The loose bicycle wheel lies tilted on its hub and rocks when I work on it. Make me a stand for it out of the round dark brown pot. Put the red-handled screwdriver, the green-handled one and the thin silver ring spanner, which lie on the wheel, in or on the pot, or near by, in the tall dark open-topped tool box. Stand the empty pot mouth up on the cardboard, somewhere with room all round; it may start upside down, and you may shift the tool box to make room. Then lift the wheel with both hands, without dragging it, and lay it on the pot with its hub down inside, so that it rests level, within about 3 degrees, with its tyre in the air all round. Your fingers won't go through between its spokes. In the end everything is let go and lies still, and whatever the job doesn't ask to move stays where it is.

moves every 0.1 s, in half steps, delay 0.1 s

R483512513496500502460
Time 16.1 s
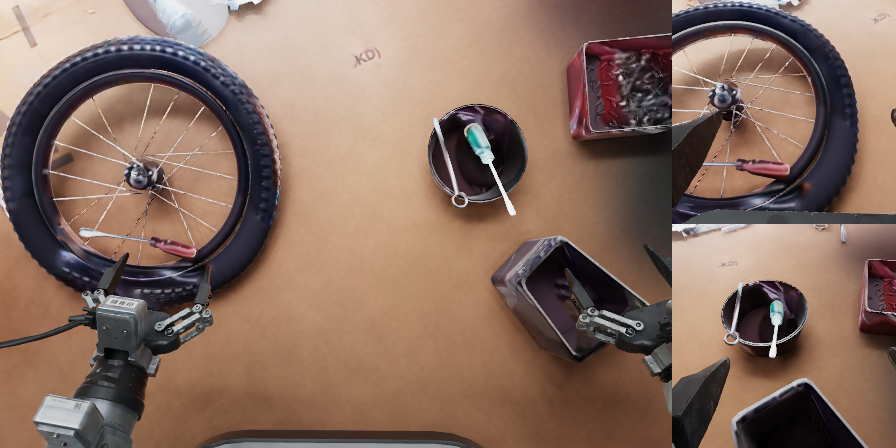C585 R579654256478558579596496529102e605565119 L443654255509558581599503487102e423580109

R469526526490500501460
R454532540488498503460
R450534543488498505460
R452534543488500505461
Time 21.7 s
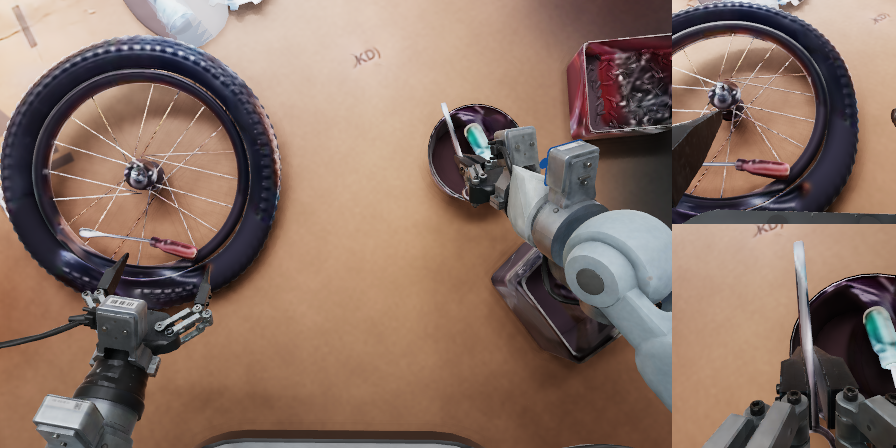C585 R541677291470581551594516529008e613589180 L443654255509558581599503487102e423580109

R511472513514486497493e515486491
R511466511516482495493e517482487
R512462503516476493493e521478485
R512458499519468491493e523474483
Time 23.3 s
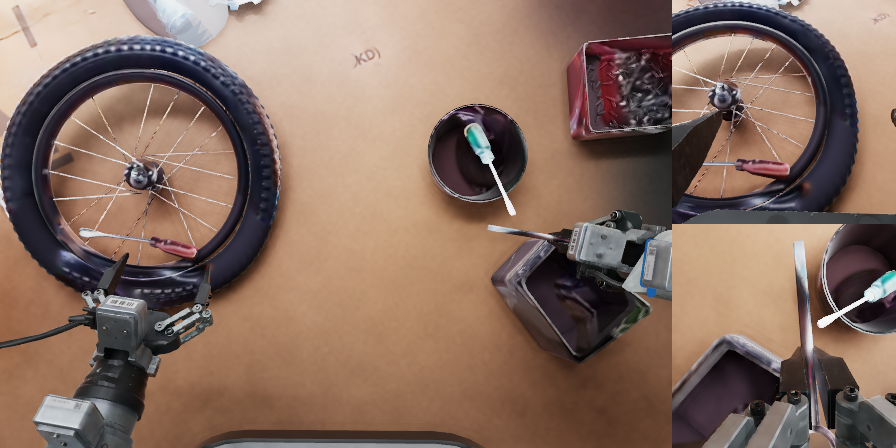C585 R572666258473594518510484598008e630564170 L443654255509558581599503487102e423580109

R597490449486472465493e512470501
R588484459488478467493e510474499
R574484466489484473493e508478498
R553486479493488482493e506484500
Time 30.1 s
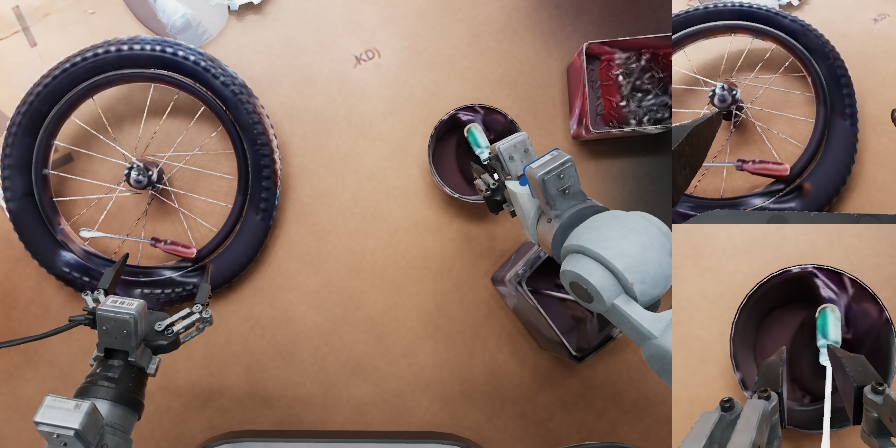C585 R552683291485584551587486547030e618582189 L443654255509558581599503487102e423580109

R536526494492522496500e495502510
R528520494494516498500e498502508
R522516493494512498500e498502506
R514510495496508498500e498502504
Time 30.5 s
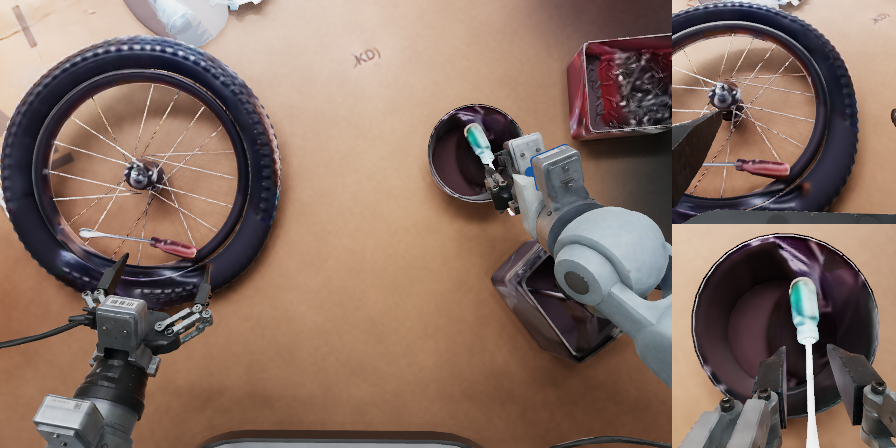C585 R558687290494587549593486535030e617583191 L443654255509558581599503487102e423580109

R504504498e498502502
hold
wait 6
R502520498496500492500
R506540498493500486500
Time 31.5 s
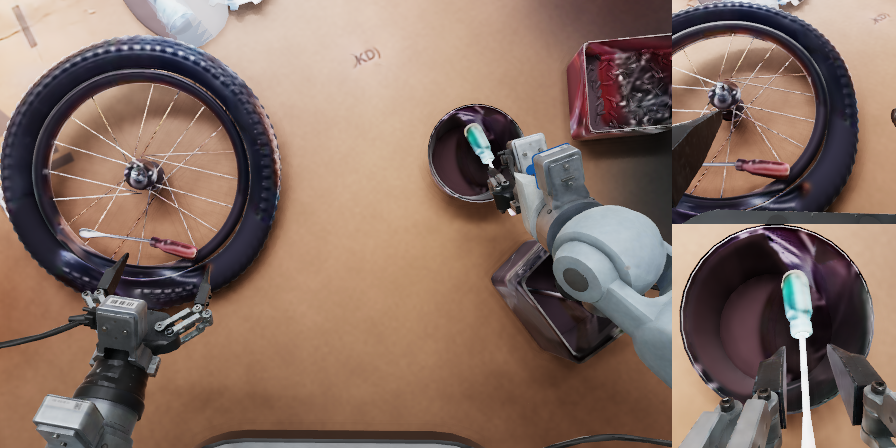C585 R560689290497588547593485533030e617583193 L443654255509558581599503487102e423580109

R504550500491500485500e476514545
R510550505491502485500e477506553
R509540511495500490500
R503534510
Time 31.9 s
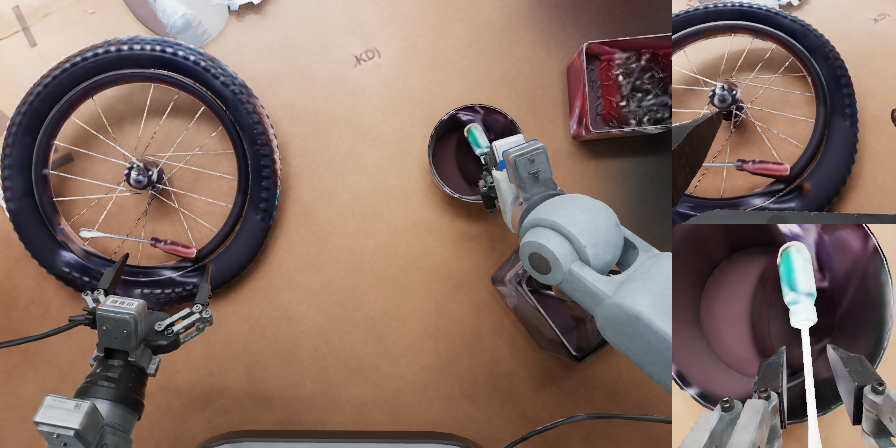C585 R560698290506591542592479533030e612586199 L443654255509558581599503487102e423580109

R508518504500500498471
R504506502502500500471e503492512
R502500502502500500481e505490512
R502500502500500500495
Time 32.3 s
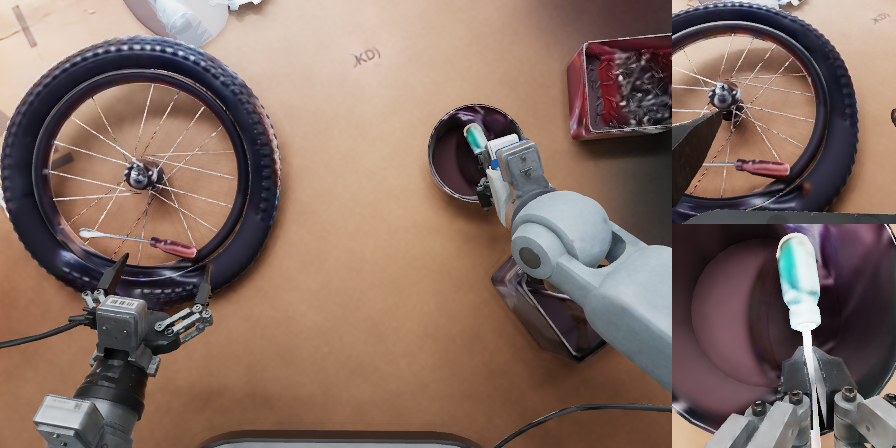C585 R561701291506591542592478534007e611587202 L443654255509558581599503487102e423580109

R502500502500500500495
R502500500500500500495
R500490500
R500480500
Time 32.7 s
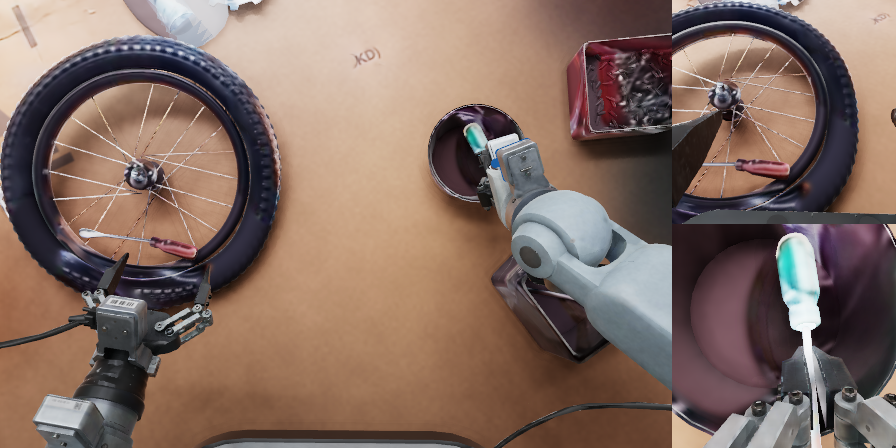C585 R561701291507591542592478534007e611585203 L443654255509558581599503487102e423580109

R498450502
R498426504e533452518
R496420508e537444524
R493426510
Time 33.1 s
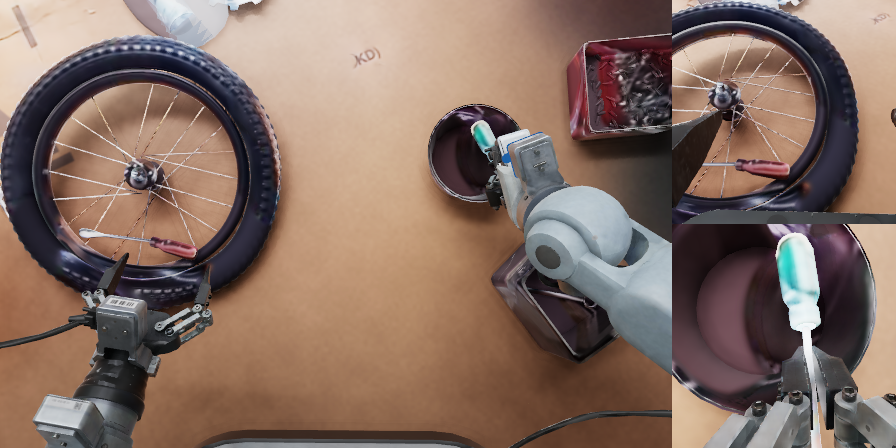C585 R562692290507591541592478533007e615581203 L443654255509558581599503487102e423580109

R490432501
R492432502
R494454508e515466517
R496480508e509474521
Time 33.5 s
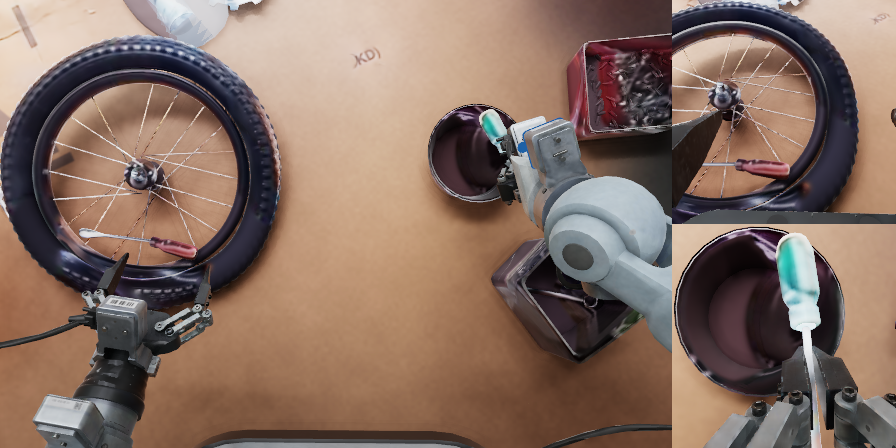C585 R561679290507591541592478533007e620574204 L443654255509558581599503487102e423580109

hold
hold
hold
hold
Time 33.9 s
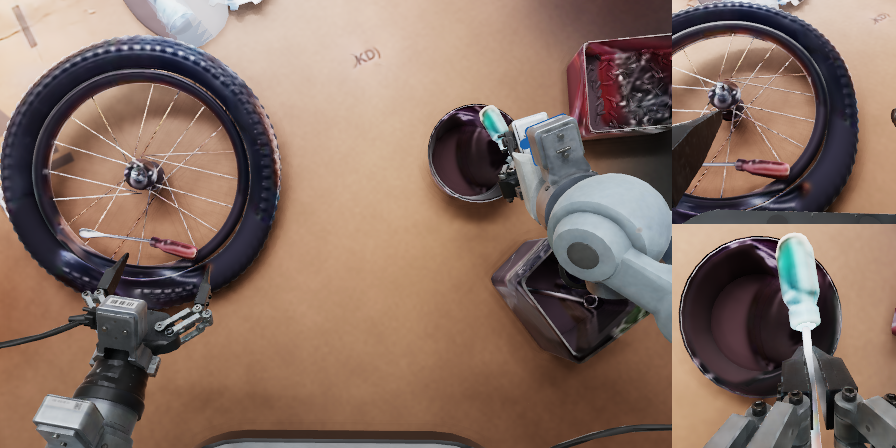C585 R561678291507591542592478534007e621572206 L443654255509558581599503487102e423580109

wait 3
R496500500e500502498
R490500501504500504495e501506488
R480498505507498510495e501512476
R474494507509496517495e504516462
R473488509513496519495e505518452
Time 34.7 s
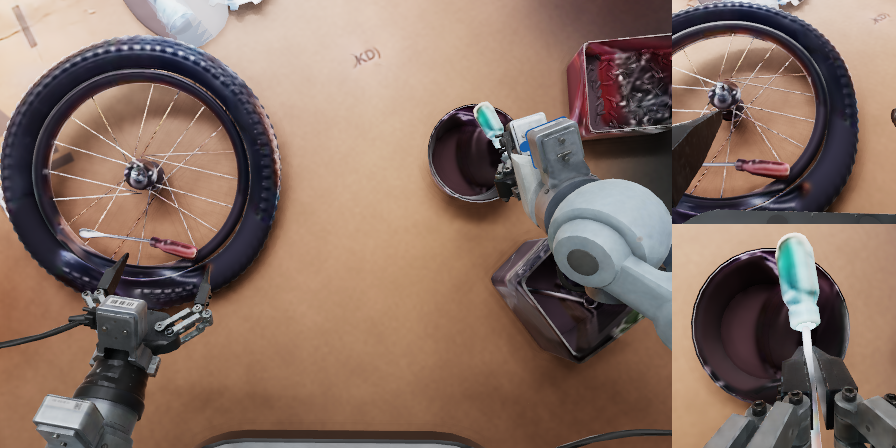C585 R558678292502589545592481534007e621573203 L443654255509558581599503487102e423580109

R475482509517494519495e505520442
R478478505519492519495e506520432
R488470503519490519495e506516422
R498464500521486515495e507510416
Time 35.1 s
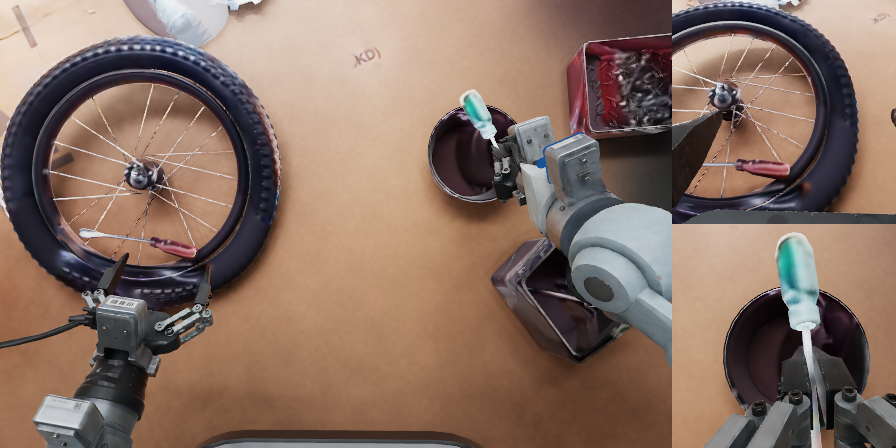C585 R553673294487582556592489538007e622576191 L443654255509558581599503487102e423580109

R512460493521484511495e507502410
R521462477520480505495e507494406
R534462466520474499495e507486406
R543468452516470493495e507476406
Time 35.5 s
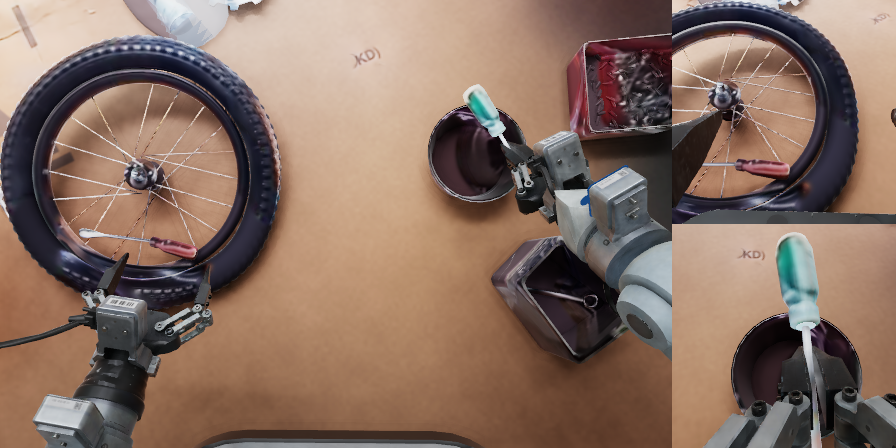C585 R554665292473571565586488550007e623576174 L443654255509558581599503487102e423580109

R553478437511468485495e507468410
R558486423507464478495e507460416
R563494411501462474495e506452422
R571502402498462470495e506448430
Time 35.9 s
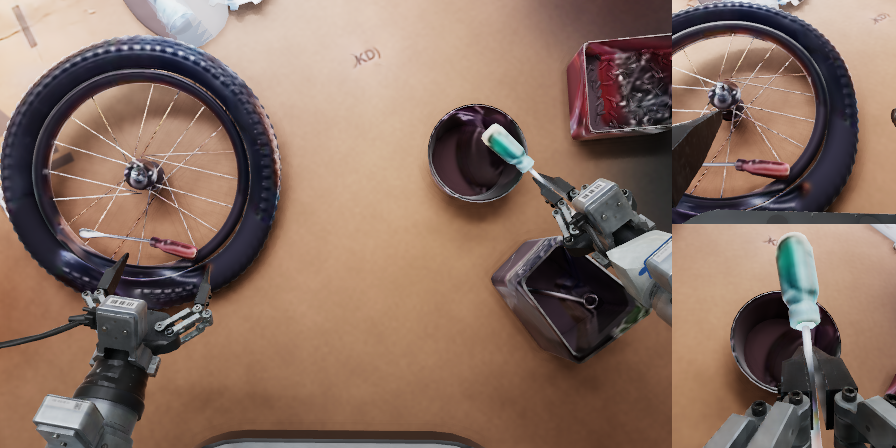C585 R564661278464570562568474569007e625570157 L443654255509558581599503487102e423580109

R578508398492462468495e505446438
R582512394488462467495e505446448
R585510400486466467495e504448456
R585510404484470467495e504452464
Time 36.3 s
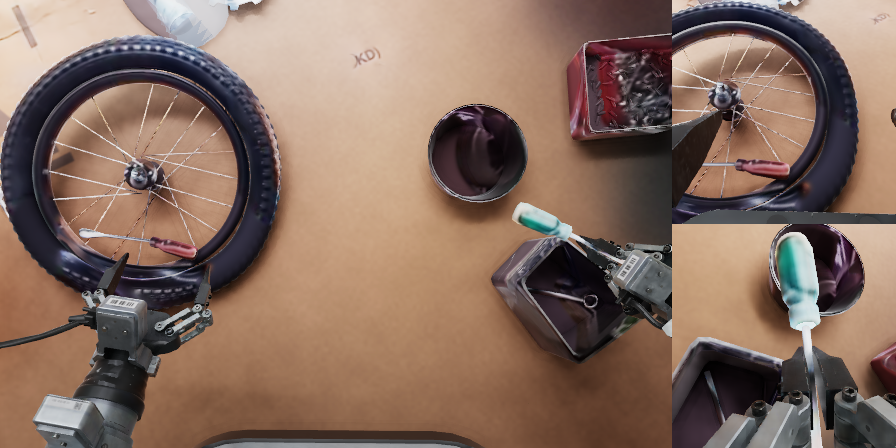C585 R579663257466582547538466586007e626560145 L443654255509558581599503487102e423580109

R579506416484474469495e504458472
R568502432485478475495e503464480
R551500451489484483495e503474486
R534500472495492490495e500484492
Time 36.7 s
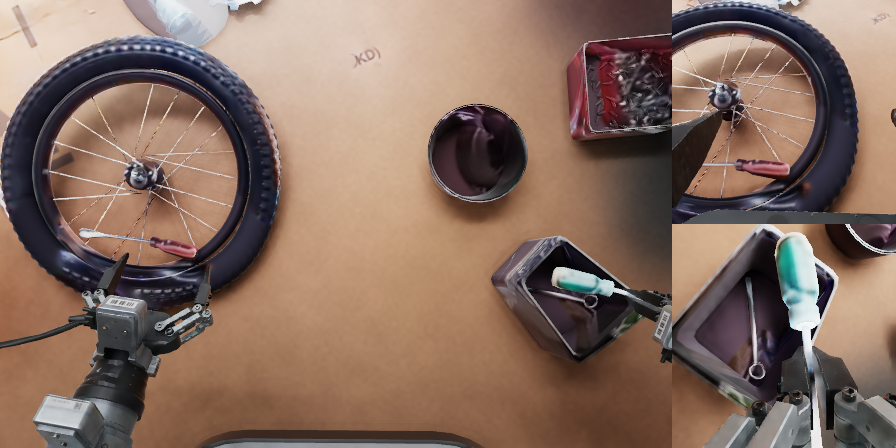C585 R594664241476592532516471594007e626552140 L443654255509558581599503487102e423580109

R515500489498498494495e500492496
R504500496
hold
R504500498
